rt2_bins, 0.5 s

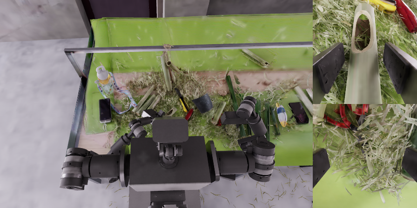R 284 -416 74, -2 1 -100, 0 -100 -1, 86. L 386 -23 32, 44 -64 -63, -71 -68 20, 45. Camera -166 42 1203, 48 0 -88, -3 -100 -1

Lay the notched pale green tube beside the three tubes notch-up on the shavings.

0 128 128 128 128 128 128 0 128 128 128 121 134 128 123
